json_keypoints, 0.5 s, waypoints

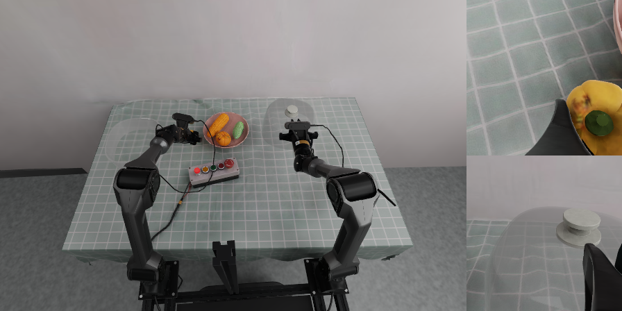R 510 -225 143, 99 -2 -15, -2 -100 1, 17. L 522 195 62, 57 -21 -79, -33 -94 1, 43. Camera -107 10 884, 54 1 -84, -2 -100 -2
{"right": {"points": [391.7, -223.5, 161.3, 510.7, -206.9, 143.2, 510.1, -244.0, 143.5]}, "left": {"points": [453.4, 219.6, 156.9, 511.5, 164.8, 61.9, 532.6, 224.6, 61.4]}}

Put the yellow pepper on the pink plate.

{"right": {"points": [391.9, -223.4, 161.3, 510.8, -206.3, 143.3, 510.2, -244.2, 143.6]}, "left": {"points": [496.7, 166.6, 239.3, 560.8, 118.3, 149.6, 571.1, 135.5, 149.9]}}
